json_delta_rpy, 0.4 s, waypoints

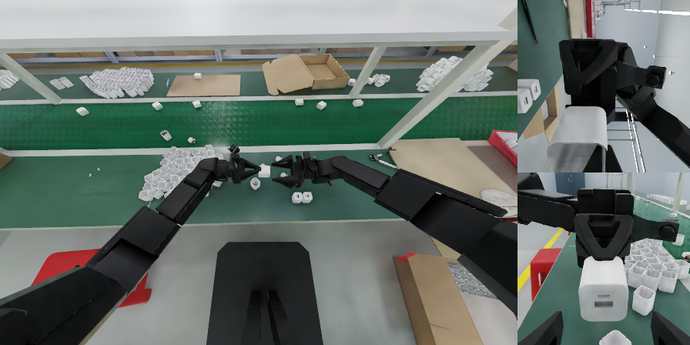R 480 -33 151, 1 100 -2, 100 -1 2, 59. L 478 28 173, 1 -100 0, 0 0 100, 2. Base. Camera 216 24 602, 50 0 -86, 0 -100 -1

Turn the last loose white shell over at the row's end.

{"right": {"position": {"x": -0.3, "y": 17.5, "z": 1.4}, "rotation": {"roll": 0.0, "pitch": -0.5, "yaw": 0.2}, "grip": 0.60}, "left": {"position": {"x": 4.3, "y": 2.3, "z": 2.1}, "rotation": {"roll": 0.5, "pitch": -0.9, "yaw": 0.3}, "grip": 0.00}}
